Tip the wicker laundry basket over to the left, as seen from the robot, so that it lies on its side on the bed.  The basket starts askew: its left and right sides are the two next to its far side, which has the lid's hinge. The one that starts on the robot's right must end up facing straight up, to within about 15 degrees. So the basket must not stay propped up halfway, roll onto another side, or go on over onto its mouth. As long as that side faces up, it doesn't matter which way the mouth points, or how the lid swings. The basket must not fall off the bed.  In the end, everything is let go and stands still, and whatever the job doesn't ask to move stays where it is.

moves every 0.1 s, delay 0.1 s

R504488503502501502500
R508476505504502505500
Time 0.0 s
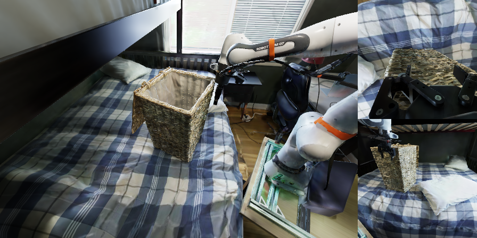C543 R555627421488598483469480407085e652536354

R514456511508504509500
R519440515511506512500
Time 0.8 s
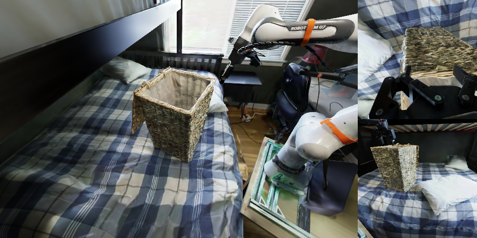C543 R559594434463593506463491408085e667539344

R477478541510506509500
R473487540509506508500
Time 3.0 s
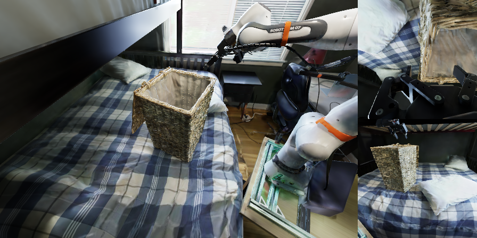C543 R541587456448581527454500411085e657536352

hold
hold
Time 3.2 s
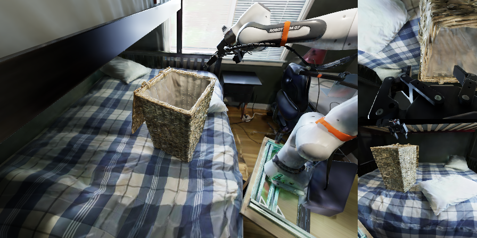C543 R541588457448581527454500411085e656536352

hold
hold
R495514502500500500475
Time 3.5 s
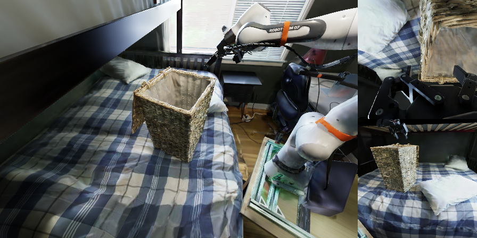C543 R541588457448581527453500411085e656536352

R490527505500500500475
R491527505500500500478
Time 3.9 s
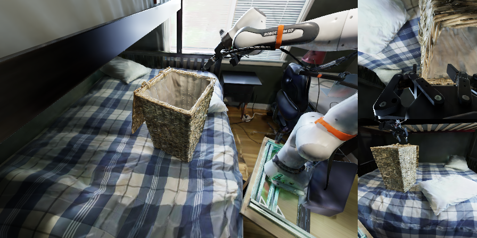C543 R538594458448581527453499412060e653536355

R491527505
R492524504
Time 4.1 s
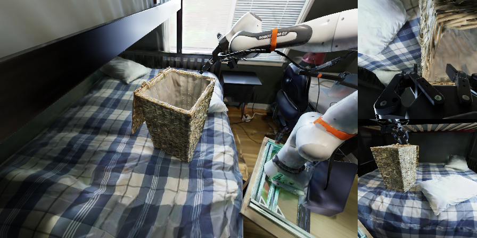C543 R536598460448581527452499412060e651536356

R494520503
R496516502
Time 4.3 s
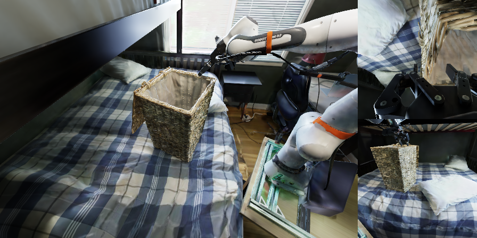C543 R534601460448581527452499412060e649536358

R497513501
R498512501
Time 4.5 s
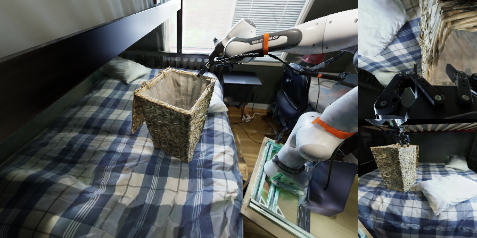C543 R533602461448581527452499412060e648536359

R498511501
R498511501
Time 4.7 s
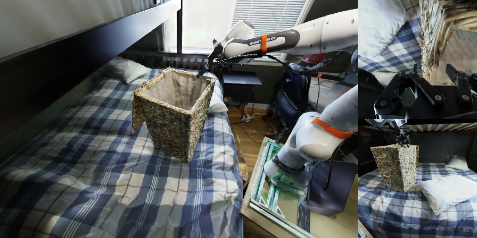C543 R533604461448581527452499412060e647536359

R498511501
R499509500
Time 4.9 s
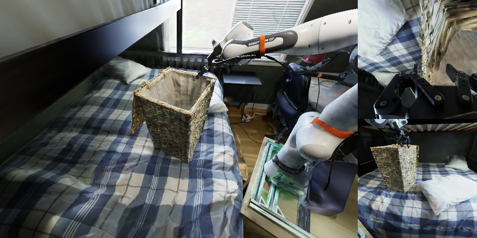C543 R532605462448581527452499412060e646536360

R501507499
R502504499
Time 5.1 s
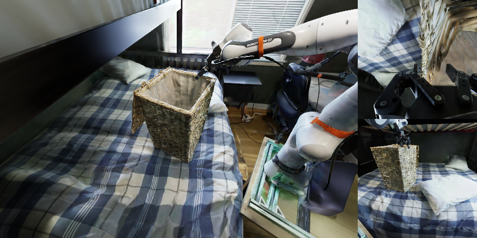C543 R531606462448581527452499412060e645536360

R503503498
R503502498
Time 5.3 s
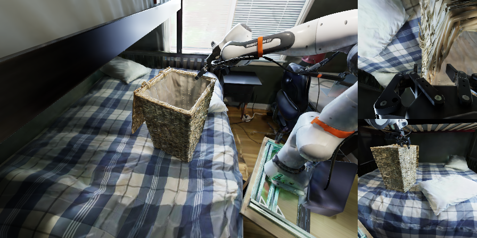C543 R531606462448581527452499412060e645536360

R503502498
R503502498
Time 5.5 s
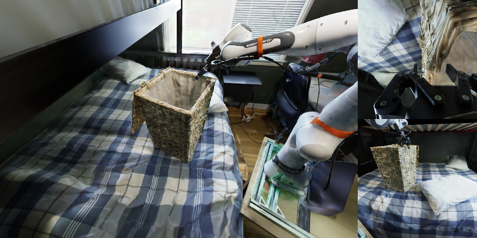C543 R532606462448581527453500412060e645536360

R502502498
R502501498
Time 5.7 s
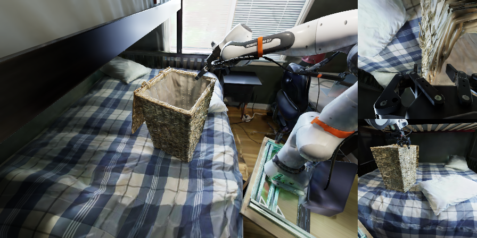C543 R532607462448581527454500411060e645536360

R502500498
R501499498
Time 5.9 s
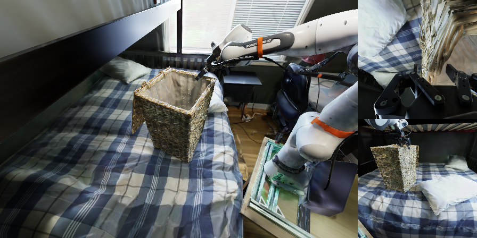C543 R532607462448581527454500411060e645536360

R501498498
R501498498
R501498498
R501499498
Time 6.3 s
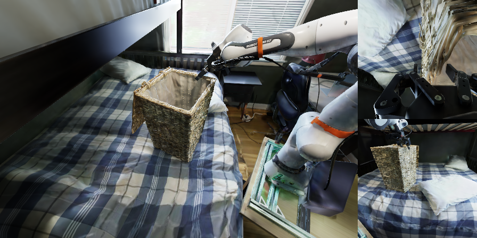C543 R532607462448581527454500411060e645536360

hold
hold
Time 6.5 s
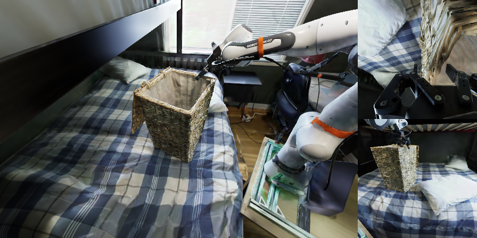C543 R532607462448581527454500411060e646536360

hold
hold
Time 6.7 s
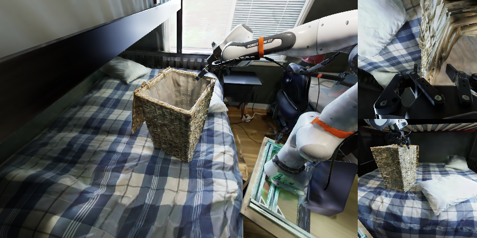C543 R532607461448581527454500411060e646536360

hold
R500500501500500500460
R500500501500500500460
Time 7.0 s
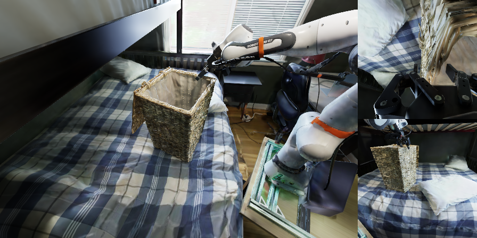C543 R532607461448581527454500411058e646536360

R500500501500500500460
R500500501500500500460
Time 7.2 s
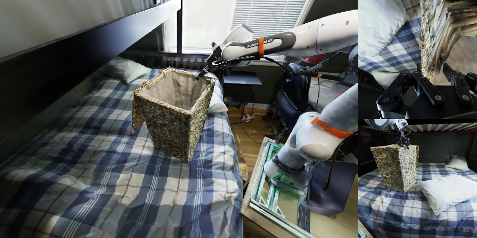C543 R532607461448581527454500411039e646536360

R500500501500500500461
R500500501500500500471
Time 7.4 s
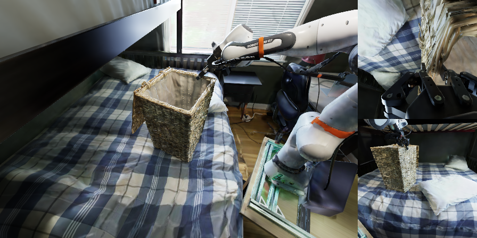C543 R532607461448581527454500411020e646536360

R502500503500501500480
R502500503500501500481
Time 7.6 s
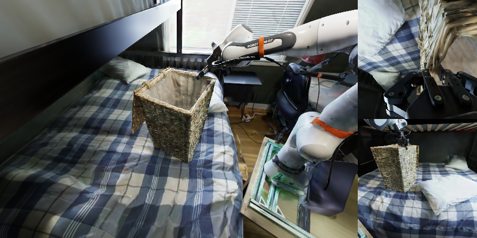C543 R532607461448581527454500411019e646536360

R502500503500501500481
R502500503
R502500503
R502500503
R502500503
R497494496502501499490
R493489488504500498490
R484479478507500496490
R475469467509499495490
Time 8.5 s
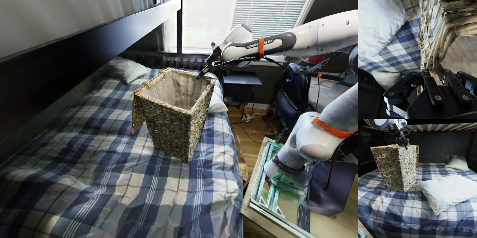C543 R531606460449582528453502412020e646536359

R462458455512497493490
R454451448513495492490
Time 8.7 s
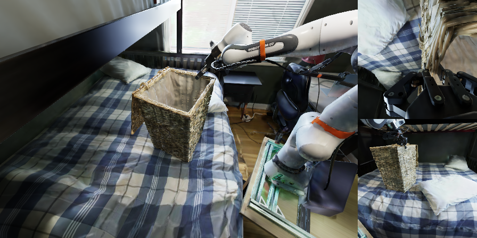C543 R528602455452582532454507412020e646536357

R454455450513495492490
R457460455512495493490
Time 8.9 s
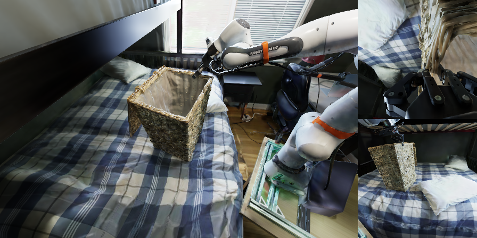C543 R520596446455581537458517411019e646536354

R461466461511496494490
R471473473508497496490
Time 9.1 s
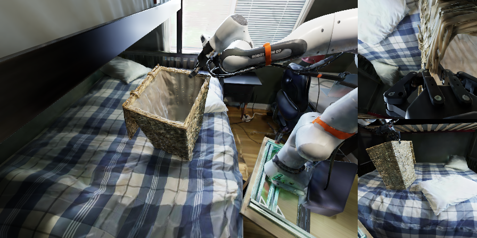C543 R517593441456581539461522411019e646536353

R472475472508497497490
R471476469509497497490
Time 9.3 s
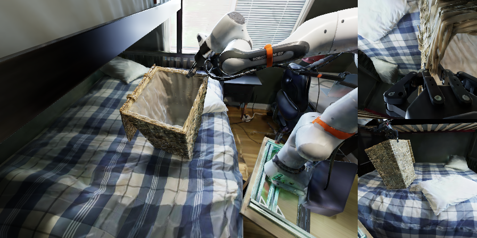C543 R514591437457581541463525411019e645536353

R468474463510496497490
R472477469509497497490
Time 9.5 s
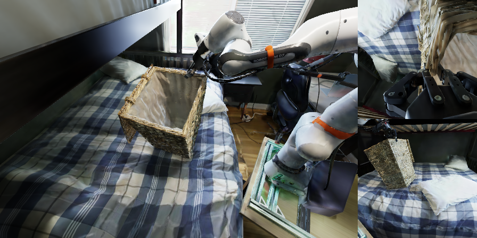C543 R511589433458580543465530411019e645536352

R473479467509496498490
R473480464510495498490
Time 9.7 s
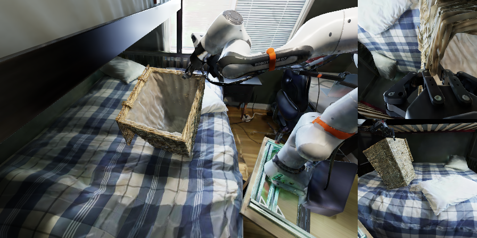C543 R508588428458579545468534412019e644536351

R471479459511495498490
R475482465509496498490
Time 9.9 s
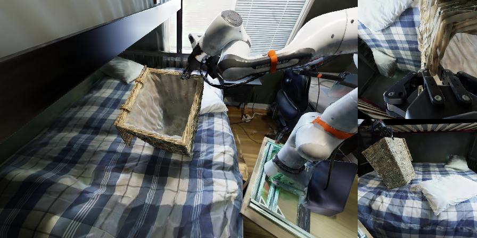C543 R505586423458577548471539412019e644536350

R476483463509496499490
R477485460510495499490
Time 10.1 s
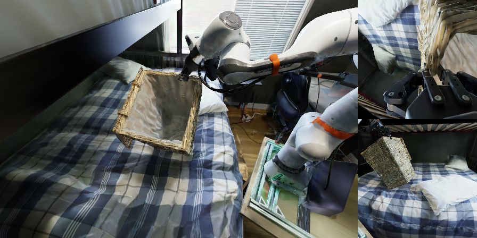C543 R503585418458576550474543413019e644536349

R476485454511494498490
R480487462509495499490
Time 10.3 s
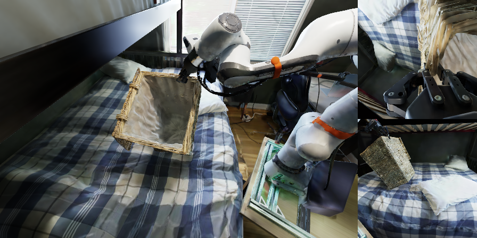C543 R501584413458574552478548415019e643536348

R482489459510495499490
R483491458510495499490
